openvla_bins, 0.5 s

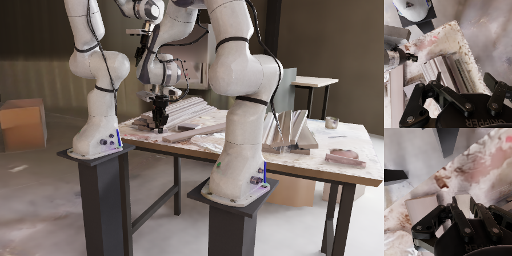R -155 9 1389, -9 97 22, -50 -24 83, 29. L -256 -306 1513, -24 97 8, -64 -22 74, 88. Camera 425, 1 -96 -27

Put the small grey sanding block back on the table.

128 134 130 128 128 128 0 128 128 128 128 128 128 255
